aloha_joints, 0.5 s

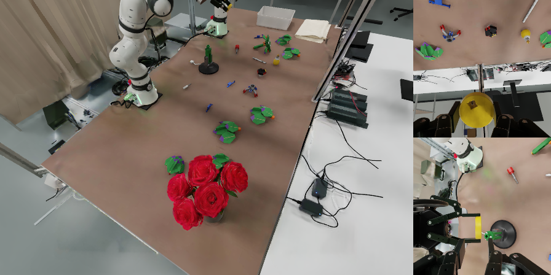R joints 11 27 43 -64 19 80 -31, 357 -10 492, -51 31 -80, 85 1 -53, 36. L joints -146 -12 60 -118 70 102 77, 305 18 424, 82 2 -57, 3 100 7, 48. Camera 859 -1159 866, -32 51 -80, 86 50 -3
[-2.541, -0.201, 1.051, -2.061, 1.214, 1.778, 1.337, 0.54, 0.190, 0.474, 0.745, -1.116, 0.330, 1.395, -0.540, 0.41]

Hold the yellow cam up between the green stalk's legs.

[-2.543, -0.165, 1.054, -2.043, 1.225, 1.789, 1.323, 0.09, 0.171, 0.448, 0.749, -1.161, 0.355, 1.419, -0.549, 0.41]
